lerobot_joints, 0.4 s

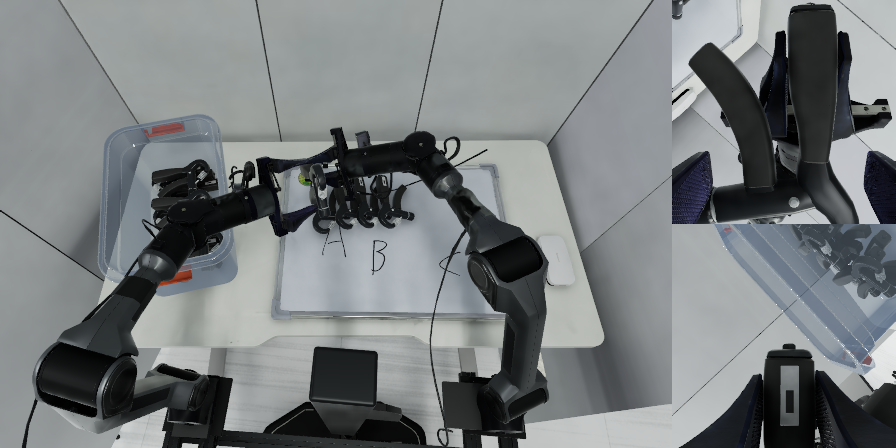R joints 27 120 -104 75 61 35, 396 78 288, 4 95 -30, -63 -21 -75, 27. L joints -11 77 -53 -89 42 -27, 334 82 323, 53 -80 -26, 65 19 74, 84. Camera -89 6 961, 47 2 -88, 3 -100 -1
{"right_j1.pos": 26.8, "right_j2.pos": 119.7, "right_j3.pos": -103.7, "right_j4.pos": 75.4, "right_j5.pos": 61.1, "right_j6.pos": 35.1, "right_grip.pos": 27, "left_j1.pos": -11.5, "left_j2.pos": 77.0, "left_j3.pos": -52.9, "left_j4.pos": -89.4, "left_j5.pos": 41.6, "left_j6.pos": -27.0, "left_grip.pos": 84}

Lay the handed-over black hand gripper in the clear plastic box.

{"right_j1.pos": 26.8, "right_j2.pos": 119.7, "right_j3.pos": -103.8, "right_j4.pos": 75.4, "right_j5.pos": 61.0, "right_j6.pos": 34.8, "right_grip.pos": 0, "left_j1.pos": -15.8, "left_j2.pos": 81.2, "left_j3.pos": -55.0, "left_j4.pos": -92.5, "left_j5.pos": 36.6, "left_j6.pos": -25.9, "left_grip.pos": 42}
